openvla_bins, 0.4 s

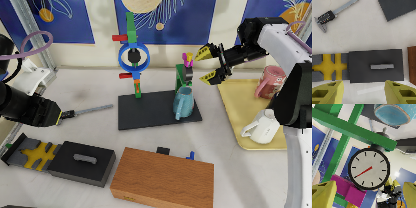R 147 -120 660, -88 27 39, 12 92 -36, 71. L -271 29 486, 13 30 94, 96 18 -20, 44. Camera 606, -1 -70 -71

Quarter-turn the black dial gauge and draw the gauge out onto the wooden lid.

127 127 129 128 129 128 197 128 128 128 128 128 128 120
